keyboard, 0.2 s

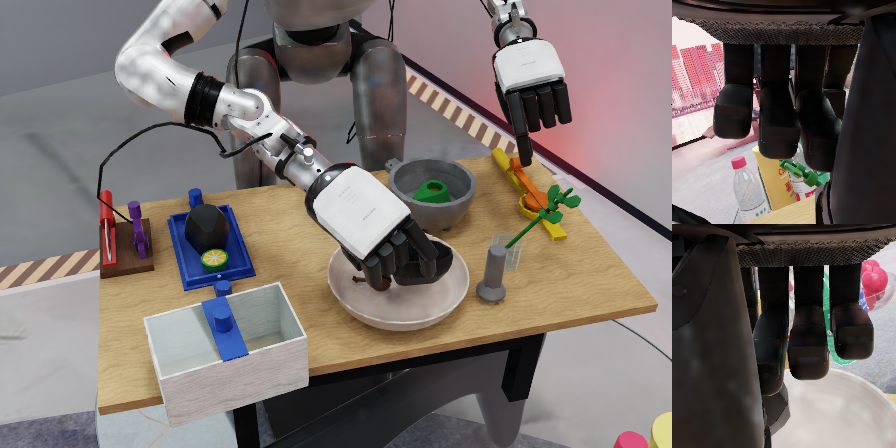R 92 622 716, 45 85 27, 67 -12 -74, 47, tips 6 79 205, -10 179 199, -14 78 131, -32 79 122, -51 87 115. L 278 573 892, -16 94 -31, 23 34 91, 29, tips -57 -96 195, -71 -170 185, -50 -79 119, -66 -78 108, -83 -83 96. Camera 874, 0 62 79, 100 0 0

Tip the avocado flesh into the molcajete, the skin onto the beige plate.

R> d2 f8 s6 i4 q2 j3 x13 L> z5
